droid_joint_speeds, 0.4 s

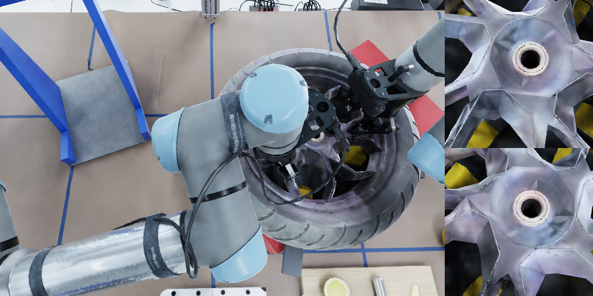R joints 54 -73 111 -90 135 -58, 474 -322 208, -6 19 -98, 95 31 0, 30. L joints -25 -154 -86 -87 -105 -11, 398 -144 210, 8 -19 -98, -91 -42 0, 29. Camera 211 -19 794, 33 -2 -94, -3 -100 1

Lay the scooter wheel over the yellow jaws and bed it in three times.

[0.00, 0.00, 0.00, -0.01, -0.01, -0.01, 0.67, 0.00, 0.01, 0.00, -0.01, 0.00, 0.00, 0.67]
